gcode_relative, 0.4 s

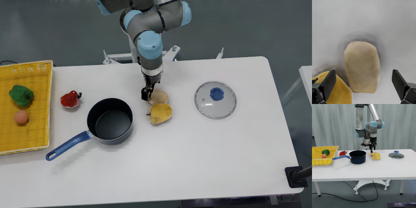R 377 259 54, 0 1 -100, -100 -5 0, 88. Camera 829 523 992, -39 -22 -90, -46 89 -2

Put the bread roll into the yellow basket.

G91 G1 X0.3 Y-0.4 Z-20.7 A0.0 B0.0 C0.0 S87.6
